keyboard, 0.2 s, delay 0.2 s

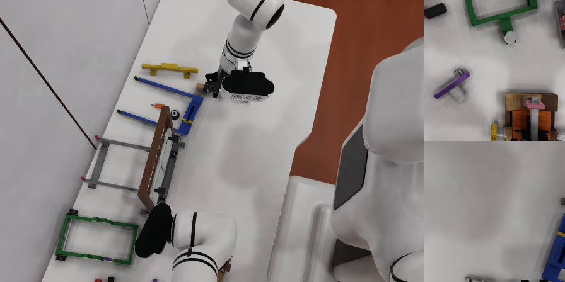R 19 862 469, -17 98 3, -98 -17 -1, 15. L -18 918 97, 0 100 0, 41 0 91, 13. Camera 949, 0 93 37, 100 0 0

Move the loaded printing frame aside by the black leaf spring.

R> a6 f2 w3 k1 e8 x1 L> d2 r11 w1 i1 z15
